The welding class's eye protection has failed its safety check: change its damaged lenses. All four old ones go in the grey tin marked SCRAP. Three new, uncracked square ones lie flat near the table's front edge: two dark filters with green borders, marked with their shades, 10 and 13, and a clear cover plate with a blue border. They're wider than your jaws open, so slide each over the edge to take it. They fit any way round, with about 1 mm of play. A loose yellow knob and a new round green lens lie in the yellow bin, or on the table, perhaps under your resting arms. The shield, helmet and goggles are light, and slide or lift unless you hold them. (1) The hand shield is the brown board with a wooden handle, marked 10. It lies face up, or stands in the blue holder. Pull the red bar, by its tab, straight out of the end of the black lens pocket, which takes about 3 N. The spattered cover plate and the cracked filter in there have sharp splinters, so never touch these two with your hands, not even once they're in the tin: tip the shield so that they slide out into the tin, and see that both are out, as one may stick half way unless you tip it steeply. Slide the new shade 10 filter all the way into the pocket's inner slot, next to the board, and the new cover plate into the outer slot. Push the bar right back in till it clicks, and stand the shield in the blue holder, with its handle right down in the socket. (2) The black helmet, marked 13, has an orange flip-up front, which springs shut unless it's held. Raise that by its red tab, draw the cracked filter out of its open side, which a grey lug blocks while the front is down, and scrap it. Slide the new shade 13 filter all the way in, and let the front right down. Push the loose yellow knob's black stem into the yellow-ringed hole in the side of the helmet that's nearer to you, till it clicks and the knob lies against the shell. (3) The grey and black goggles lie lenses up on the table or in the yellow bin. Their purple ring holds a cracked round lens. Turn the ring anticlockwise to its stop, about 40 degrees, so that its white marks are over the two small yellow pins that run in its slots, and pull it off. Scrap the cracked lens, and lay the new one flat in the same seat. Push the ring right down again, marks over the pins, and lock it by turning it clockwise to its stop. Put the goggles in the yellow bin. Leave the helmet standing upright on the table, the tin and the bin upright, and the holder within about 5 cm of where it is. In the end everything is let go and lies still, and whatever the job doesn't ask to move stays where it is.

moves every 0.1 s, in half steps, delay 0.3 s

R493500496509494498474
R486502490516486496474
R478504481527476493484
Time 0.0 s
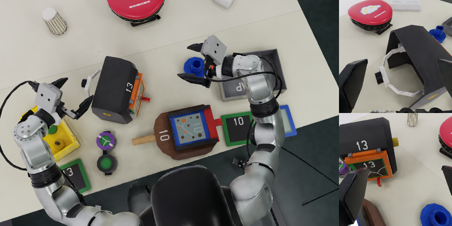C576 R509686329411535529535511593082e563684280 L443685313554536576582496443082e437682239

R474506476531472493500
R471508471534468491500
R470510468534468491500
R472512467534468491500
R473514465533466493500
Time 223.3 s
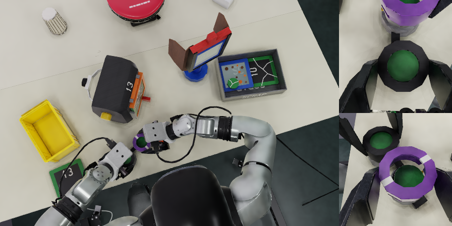C576 R478728280417553480478502598054e557688280 L468733271540583539572497431054e432674219

R497494503
R498496501
hold
hold
hold
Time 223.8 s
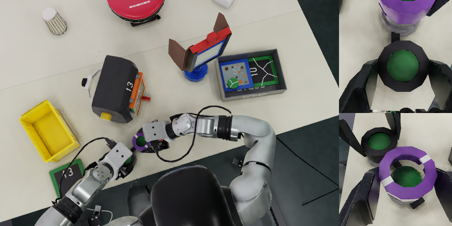C576 R477728281417553480478501598054e556688281 L468733271540583539572497431054e432674219

R499502502500498500490
R500506500
R499510502
R502514501
R502520499
R504522499
R503524497
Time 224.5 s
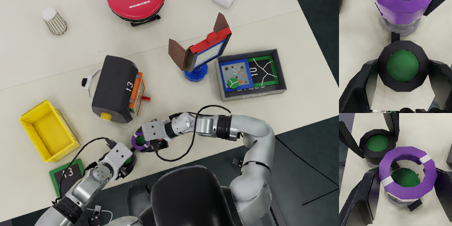C576 R477727281417552480477501597054e556688281 L468733271540583539572497431054e432674219

R505524497
R503518497
R504518499
R503520497
R505520497
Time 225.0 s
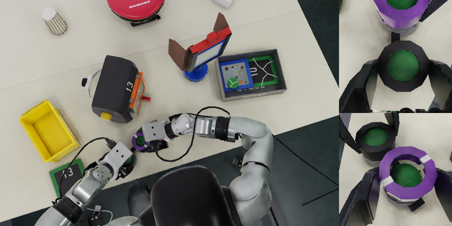C576 R477731282417552480477501597054e555690280 L468733270540583539572497431054e432674219

R507526496
R509532498500502494490
R500500500500500500490
R500500500
hold
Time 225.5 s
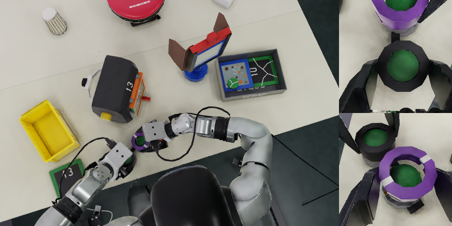C576 R476731282416549479475500597054e555690280 L468733271540583539572497431054e432674219

hold
hold
R503502497
R505502497498502501490
R507500498
R511500499
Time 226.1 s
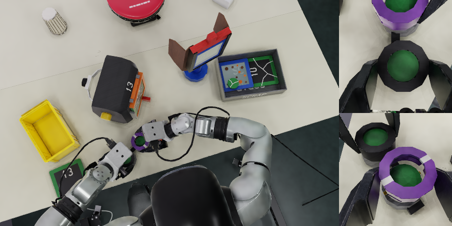C576 R476731282416550479475499597054e555690280 L468733271540583539573497431054e432674219

R511504499
R508504500
R504506499
R504510501
R504512501
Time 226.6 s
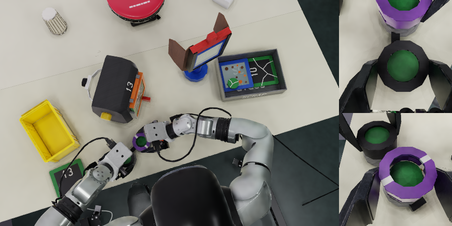C576 R477731281415549479476500597054e556691279 L468733271540583539573497431054e432674219

R502512499
R502516499
R502518499
R501518498
R501522498
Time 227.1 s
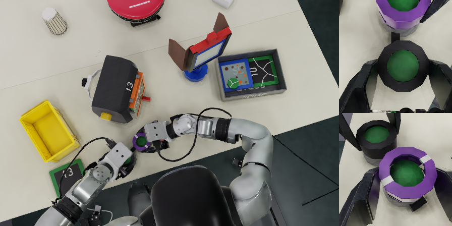C576 R477732281415548479476500597054e555691279 L468733271540583539573497431054e432674219

R504520501
R502510499
R502508499
R502508499
R502508499
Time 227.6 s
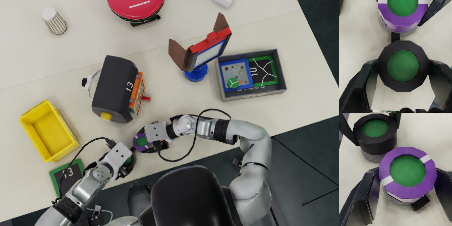C576 R477734281415548479476500597054e555692278 L468733271540583539573498431054e432674219

R502508499
R502508499
R502508499
R502508501499510498490
R502508501499520498490
R502508501499532498490
R502508501499538498490
R502508501499542498490
R502508501499542498490
R503510503497542497490
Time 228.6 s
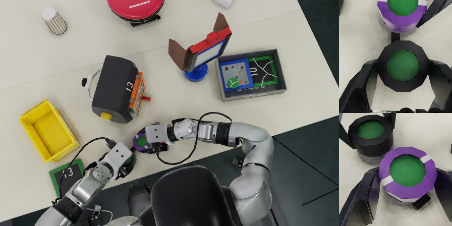C576 R477734282413548489487500599054e557693277 L468733271540583539573498431054e432674219

R503510503497540497490
R503510503499540498490
R506510502499542496490
R506510502499542496490
R508510500497540495490
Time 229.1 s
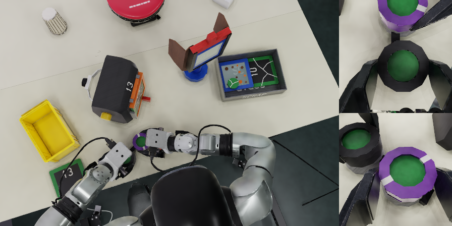C576 R477734282413547515517500598054e558698272 L468733271540583540573498431054e432674219

R508510500497540495490
R508510500497540495490
R509510498499526496490
R500500500500500500490
R500500500500500500490
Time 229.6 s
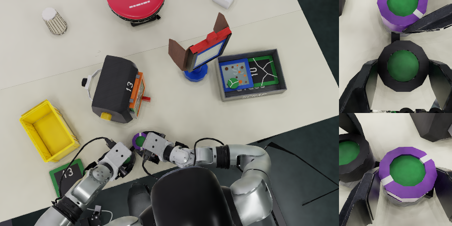C576 R476734283422548540546501589054e556703266 L468733271539583540573498432054e432674219

hold
hold
hold
hold
R502502499500502500514
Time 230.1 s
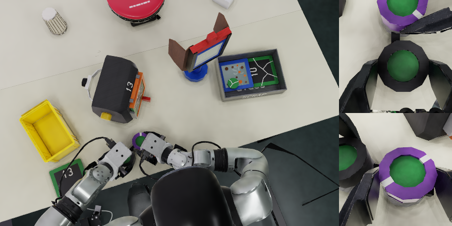C576 R476734283425548545551501586054e555704264 L468733271539583540573499431054e432674219

R502502499500502500512
R501502498500500500510
R498502493 L495500503
R498502493 L495500503
R499502496 L495500503
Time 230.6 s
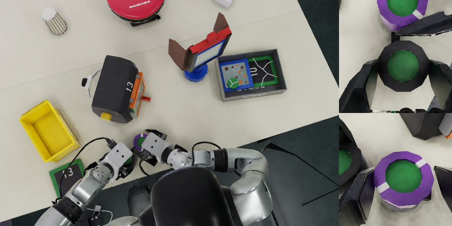C576 R477734284426548547554500584064e555705264 L469733270541583539572497431054e432674219

L495500503
L496500501
R503496497
R507494496
R520486487
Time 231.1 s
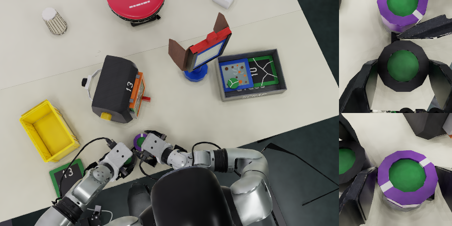C576 R476734283425548545552501585064e555705264 L469733270541583539572497431054e432674219

R533480480
R540472478 L498490501
R540466478497498503500 L498480501
R545456509497494510470 L494460500
R549444537499488516470 L493444502502498499490
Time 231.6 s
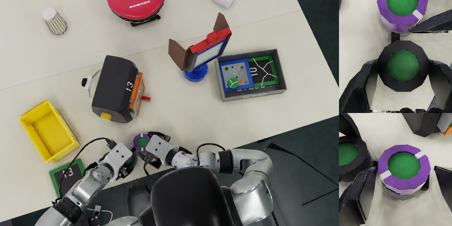C576 R480732281425548546552500585064e559703264 L469733270541583539572497431054e432673219

R540452562501486519481 L475442499
R525464572501486519500 L464448496504496495490
R516480573502488515500 L454456495506494493490
R514496581503488511500 L451454504509492492490
R511508584503488511500 L446452507510490493490
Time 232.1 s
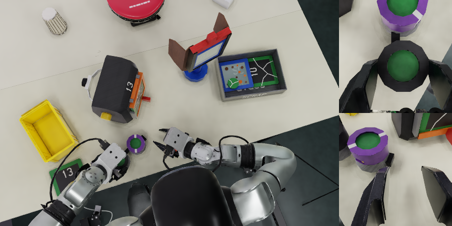C576 R491724287419543540545503589035e571694265 L463726268537585537574497432054e432663217

R509516588505490510500 L444454506510488493490
R506520587508486509500 L438460505508480494490
R503524588511484505500 L436462506508472494490
R503526588509484505500 L429464506507468498490
R509518563506492502500 L422462508507464498490
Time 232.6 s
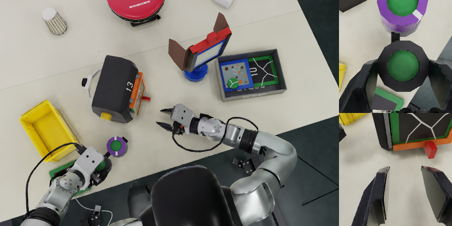C576 R492726302411535530534506594035e570692269 L451718265536584540577497437054e437644216

R512508537 L418462509505462497490e506496481
R511498518 L429468508504466499490e502502480
R505492512 L430482511502462501490
R503490511 L431494513501456498490
R503490511 L426490530504452499490
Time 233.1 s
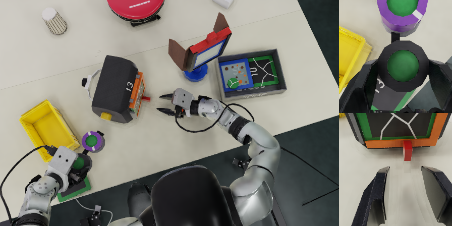C576 R492731313408532523525503597035e561695273 L437710267528582550589497454054e440639216

R503492509 L428486539506450502490
R502494507 L432488540506450502490
R501496504 L436488540506450502490
L447490539506452502490
L455492539505452504490
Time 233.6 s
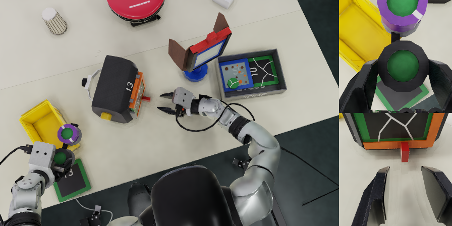C576 R492730314408532524526502597035e562694273 L425710270513582555598496482054e438643215

L471488529505468504490
L475488528506470502490
L474486526507470504490
L479490529508470502490
L480486519505478504490
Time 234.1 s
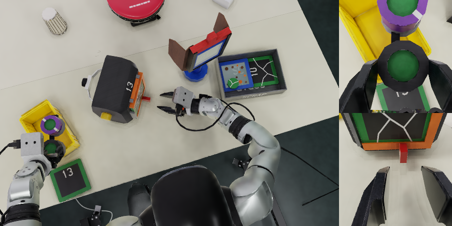C576 R492730314408531524526502597035e562694273 L417712277496583556599496512054e434652216

L484488518506482502490
L482486520506480502490
L483488524508478500490
L483488522508478500490
L482488518506480502490
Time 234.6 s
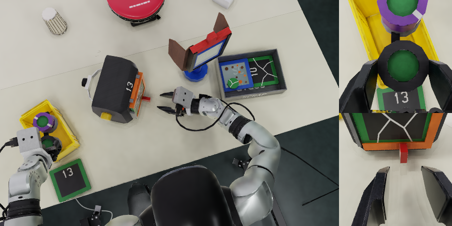C576 R492729314408531524526502597035e562694273 L414712280486582555596498528054e432657218

L489486517506488500490
L492486512506494500490
L493486508506496502490
L495486511506498502490
L493484510508498502490
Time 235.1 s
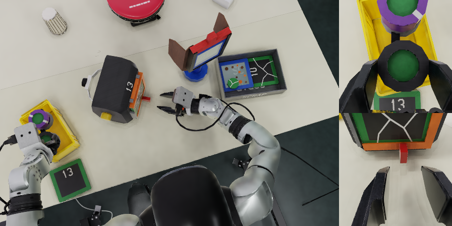C576 R492729314408531524526502597035e562694273 L412713282480582554592497538054e431661220

L495484511506498502490
L495486509506498500490
L496490505
hold
hold
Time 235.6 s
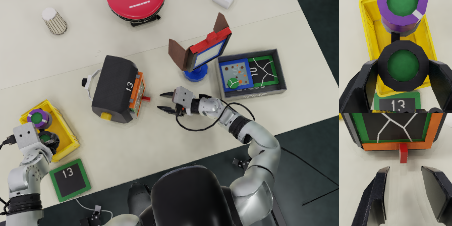C576 R492729314408531524526502597035e562694273 L412712283479581555592497539054e431661220

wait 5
R495502503 L501508498496496501490
R491504503 L502514499494494500490
R484508506502498501500 L504526499492490498490
R479510502 L507534498493490496490
R474512503 L506538500493488496490
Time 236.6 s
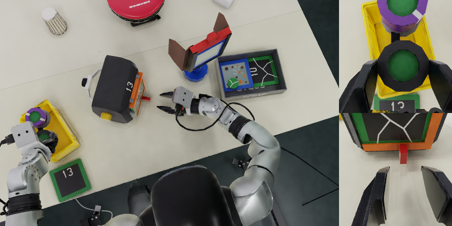C576 R492729315408531524526502597035e561694274 L411711284478581555591497541054e431661220

R472516502 L506538502496486499490e501546511
R470516504 L507542504498484499490e503556509
R470518504 L505540506500482500490
R470518504 L496532507501484504490
R472518502 L496536507501488504490
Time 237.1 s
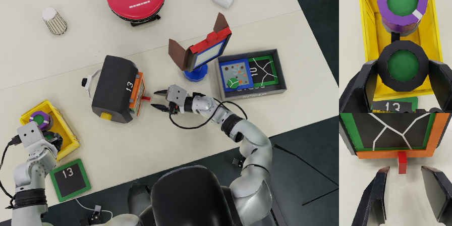C576 R486730316408530524526502597035e556696275 L413719283475584549587497550054e431667223

R481514501 L499528504499492504490
R492510498 L499526502e508538507
R497506495 L501524502e511538505
R496504493 L501522502
R496504493 L494512500
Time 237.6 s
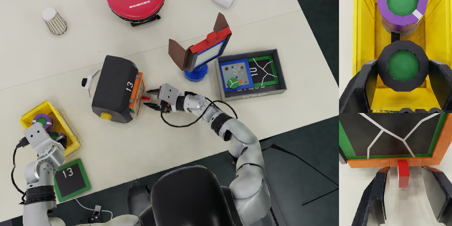C576 R481733318408530525527502596035e549697276 L412726284470583546581497559054e432676224

R496504493 L499516502
R497504495 L503518503
R497502497 L503522503
L505516504e509522505
L505512504e507518504
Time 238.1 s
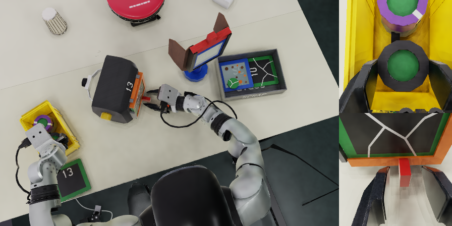C576 R481733318408531524526501597035e549697276 L412730284469583546580497560054e434681225

L506506502
L507506498
L509506498
L509506498
L508506500
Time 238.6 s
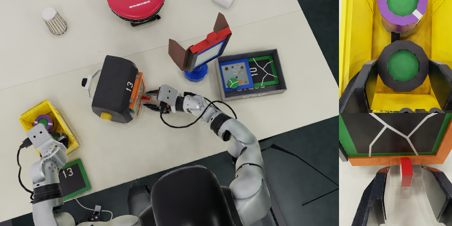C576 R481733317408531524525501597035e548697276 L411732285468583546580497560054e435683225

L508506500
L506506500
L506506500
L506504500
L504504499
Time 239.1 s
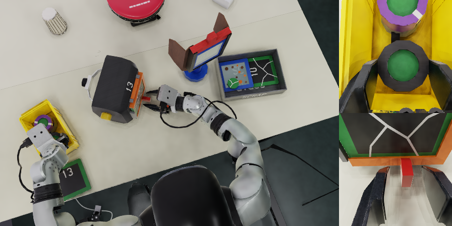C576 R481733317408531524525501597035e548697276 L411732285468583546580498560054e435683226

L504504499
L502502501
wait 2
R502500501500498500465 L501502498500500500514
R502500501500498500465 L501502498500500500507
R502500501500500500479 L501502498500500500505
R502500501500500500491 L501502498500500500505
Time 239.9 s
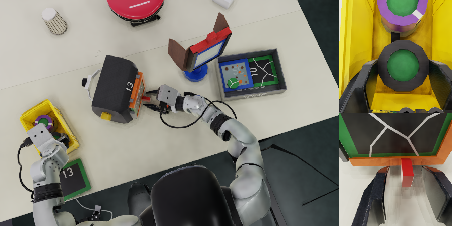C576 R480733317408531523525501597028e548697276 L411732285468583546581498559054e435683226

R502500501500500500491 L501502498500500500505
R502500501500500500491 L501502498500500500505
L501502498500500500505
L501502498500500500505
L501502498500500500505
L501502498501500498505
R511498499497500489491
R522496496495500480491
R530494490493500467491 L501498496
R534492489490502462491 L501496496
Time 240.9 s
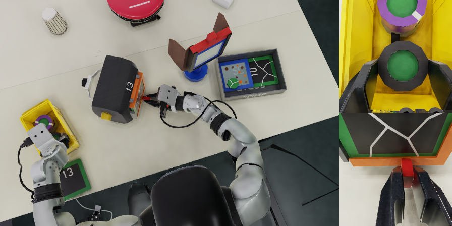C576 R481733317408531523524501597010e549696277 L411732285468583546581498559054e435683226

R536488490490502457491 L502488494
R535486487488502457491 L502480492
R535484487488502457491 L505466489
R535482487490502457491 L505452489e499498483
R535480487490502457491 L505438489505496504500e499500483
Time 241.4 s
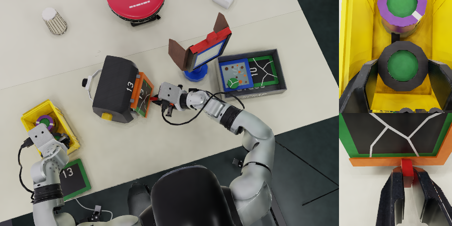C576 R488731316419554520524500597010e557689280 L412732285469583546581498558054e435683225

R535478487488502457491 L504428495509496505500
R534476489488502457491 L502424492509498505500
R534476489488502455491 L504426493507498504500
R526486491490504470491 L502444499508498502500e507518504
R512496493494502486491 L499464504508498502500
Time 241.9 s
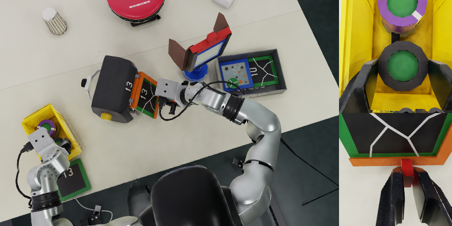C576 R495725314440578516523498597010e557678285 L415726280470585544581499558054e435683221

R504504495 L482470503506496508500
L491480508505498504500
L493484508506498502500
L493484508506498502500
L494486507506498502500
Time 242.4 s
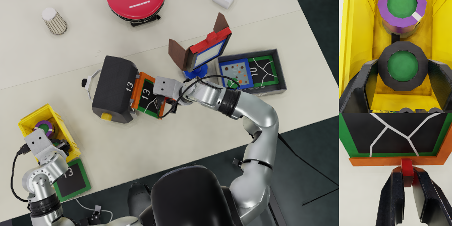C576 R499722313453587513523498597010e554673287 L416720278470584544581499558054e435685221

L494490505
L497492503
L498496501
hold
hold
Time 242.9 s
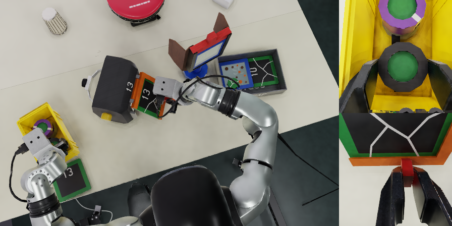C576 R499722313453587513524499597010e554673287 L416718279469583546581498559054e435685221

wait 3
L496510505
L492520512
L487534517
L484544518
L483546516
L483542514e510516524
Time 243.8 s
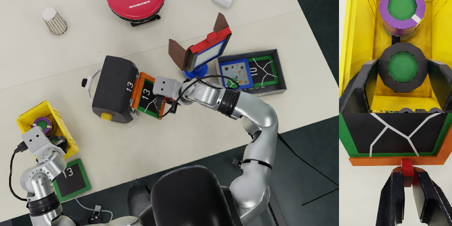C576 R499723313453587513524499597010e554673287 L415718281469582548581497558054e435685222

L490532507e508512517
L494526505
L494522500
L499518504
L501518504
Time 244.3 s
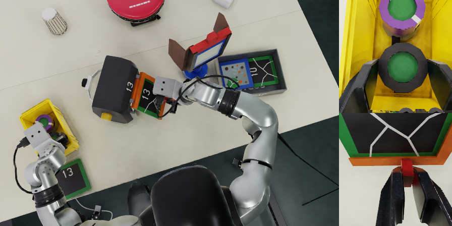C576 R499723313453587513524499597010e554673287 L412726284469583547581497558054e437688226

L501518502
L501518502
L503518503
L504522501
L502520501
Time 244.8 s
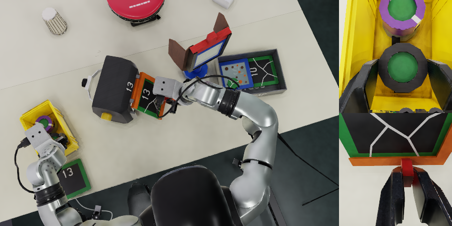C576 R499723313453587513524499597010e554673287 L411729285469583547581497559054e437688227

L502518499
L506516495
L507512496496500499496
L507512498
L507510496
